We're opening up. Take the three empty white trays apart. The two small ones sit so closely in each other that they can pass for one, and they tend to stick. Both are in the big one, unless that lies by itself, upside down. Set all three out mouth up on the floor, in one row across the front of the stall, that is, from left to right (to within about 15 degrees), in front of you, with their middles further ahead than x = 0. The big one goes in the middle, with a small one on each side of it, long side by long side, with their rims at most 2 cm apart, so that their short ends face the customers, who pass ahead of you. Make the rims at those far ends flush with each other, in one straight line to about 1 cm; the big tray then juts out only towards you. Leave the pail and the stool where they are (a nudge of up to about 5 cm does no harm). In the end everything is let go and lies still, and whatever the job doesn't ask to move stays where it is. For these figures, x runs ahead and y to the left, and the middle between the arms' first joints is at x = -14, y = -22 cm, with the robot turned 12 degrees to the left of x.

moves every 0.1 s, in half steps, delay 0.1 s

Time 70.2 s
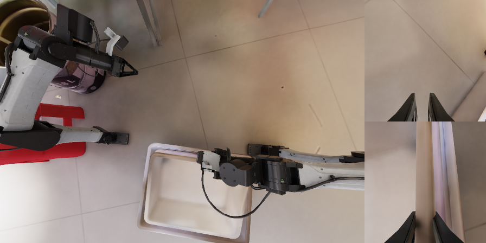C583 R510631222434575496515519597018 L446613314564576508567449446015

R503506503 L559512459480518487500
R503506503 L563510453480518487500
R503506501 L577512441477524486500
R503506501 L555510454480518489500
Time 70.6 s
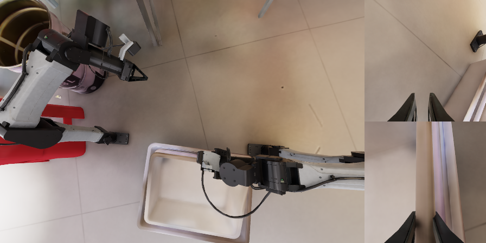C583 R510631222434575496515519597018 L456614309569572496558442443015

R503506501 L551512451478518489500
R503506501 L555510445478518487500
R503506501 L567512432475524486500
R503506501 L548510448477518492500
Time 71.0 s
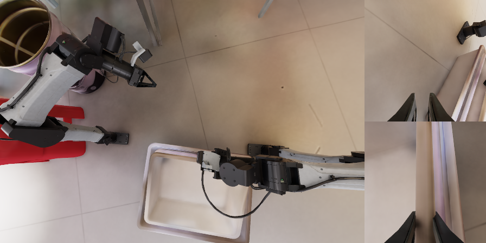C583 R510631222434575496515519597018 L465616301572568484549435442015

R501504502 L545510445477518492500
R501504502 L548508437477520492500
R503504501 L557508423474524489500
L555512417470526491500
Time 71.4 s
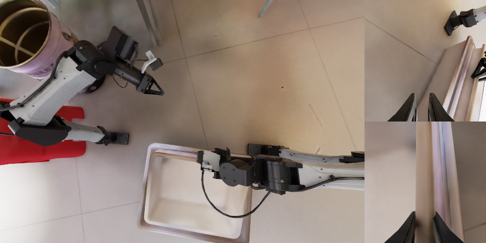C583 R510631222434575496515519597018 L474617293572564471541428443015

L550514415469526493500
L549512413469526493500
L544508411470526495500
L539508409468526496500
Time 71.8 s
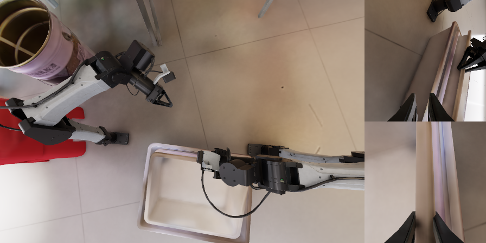C583 R510631222434575496515519597018 L482619281569557455531421447015

L537508410469526498500
L531510407469526498500
L529510406468526500500
L523508409468526500500
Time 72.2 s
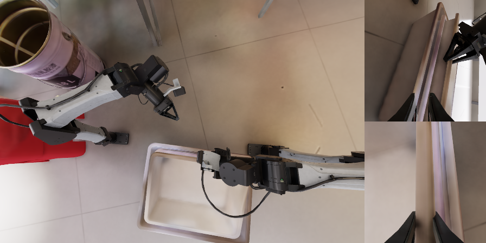C583 R510631222434575496515518597018 L489621267562550440522415453015

L521512409470524501500
L519516408472522501500
L513518419476518503500
L509526425477514507500
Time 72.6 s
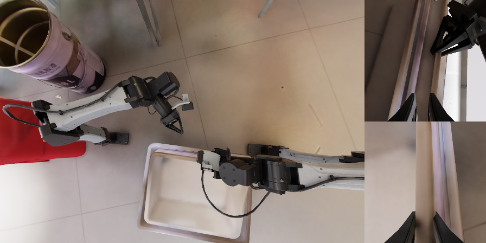C583 R510631222434575496515518597018 L494623254555542428515410459015

L510530433481510508500
L505532438484506509500
L499522455487504510500
L496516463489502511500
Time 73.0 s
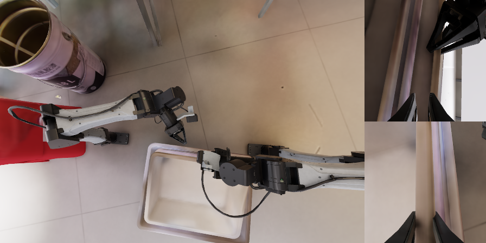C583 R510631222434575496515518597018 L497628244552538423513408463015

L499510470491502506500
L500512468493502505500
L497512471495502504500
L497510476
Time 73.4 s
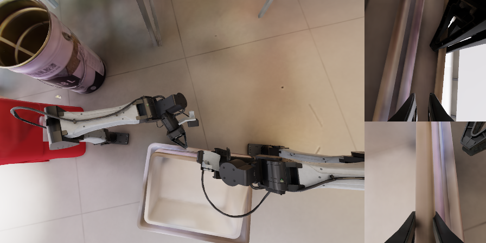C583 R510631222434575496515518597018 L497631240550537422514407465015

L497508477
L497506477
L497506477
L497504482
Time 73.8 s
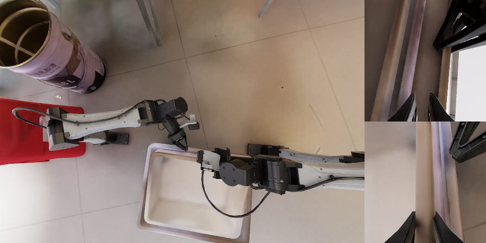C583 R510631222434575496515518597018 L498633237550537422515407466015

L495500487
L494498491
L495496493
L494494491
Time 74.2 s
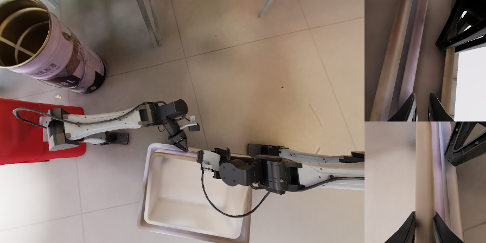C583 R510631222434575496515518597018 L498634236550537422516407466015

L494494491
L495494493
L497492497
L497490499
